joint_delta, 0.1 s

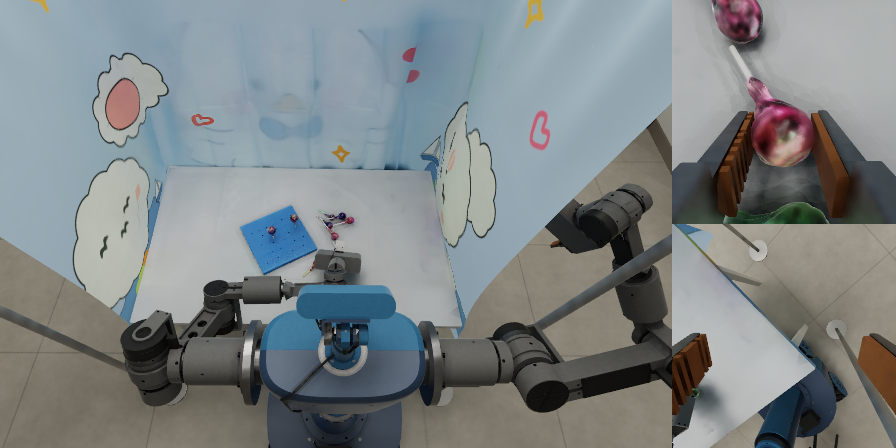R joints 54 19 -100 -70 -121 -100, 300 -494 382, 30 1 -95, -67 -71 -22, 68. L joints 28 108 -70 -26 84 -84, 410 -9 29, 59 -7 -80, -11 -99 0, 25. Camera -174 26 1229, 50 -2 -86, 0 -100 2

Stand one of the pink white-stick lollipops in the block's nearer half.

L428498468432529483485
